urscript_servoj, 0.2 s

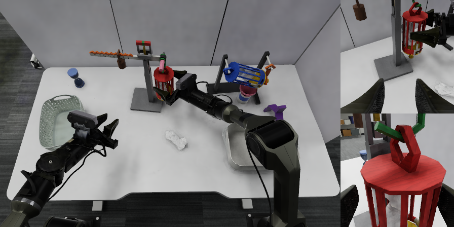R joints 23 128 -78 -43 -48 26, 492 32 170, 58 81 -8, 81 -59 1, 87. L joints -8 57 -30 -74 18 86, 295 192 244, 78 -42 -46, -47 -88 0, 33. Camera -1 11 857, 46 0 -89, -1 -100 0
servoj([0.4063, 2.2389, -1.3547, -0.7427, -0.8359, 0.4534]) # right
rq_move(34) # right
servoj([-0.1460, 0.9905, -0.5206, -1.2981, 0.3108, 1.4946]) # left
rq_move(170) # left

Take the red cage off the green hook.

servoj([0.4071, 2.2418, -1.3583, -0.7270, -0.8153, 0.4552]) # right
rq_move(31) # right
rq_move(167) # left
